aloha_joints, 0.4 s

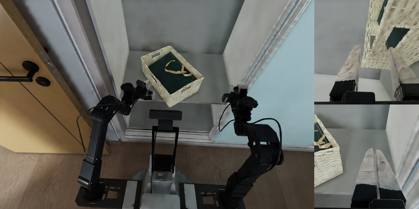R joints -2 80 -38 -58 2 1, 443 -335 770, 100 2 -8, 2 -100 1, 0. L joints -21 119 -69 -65 -14 86, 549 98 663, 82 -57 -4, -12 -10 -99, 32. Camera -142 21 1478, 54 2 -84, 5 -100 1
[-0.363, 2.084, -1.210, -1.134, -0.249, 1.497, 0.32, -0.042, 1.396, -0.657, -1.012, 0.041, 0.011, 0.00]

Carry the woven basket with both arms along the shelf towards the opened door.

[-0.340, 2.111, -1.235, -1.135, -0.265, 1.571, 0.37, -0.129, 1.398, -0.650, -1.025, 0.111, 0.038, 0.00]
